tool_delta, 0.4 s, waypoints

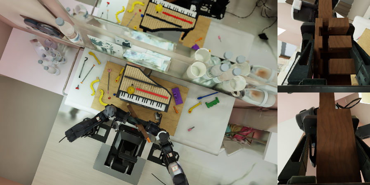R -10 1033 -105, -87 7 48, -9 95 -31, 61. L -9 1031 -126, 86 -7 -50, -11 94 -33, 49. Camera 1296, 0 100 6, 100 0 0

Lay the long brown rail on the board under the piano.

R501501483500500500501 L500500500500500500488
